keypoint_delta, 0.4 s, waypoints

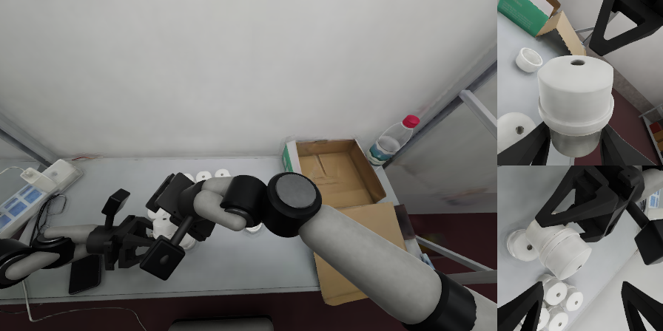R -138 381 126, -64 76 6, -70 -62 35, 66. L -170 455 90, 99 13 -1, 8 -66 -75, 39. Camera 579, 3 84 54, 100 -3 0

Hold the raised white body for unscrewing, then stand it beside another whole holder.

R508527473485490565486463528 L502501507497500518507456450
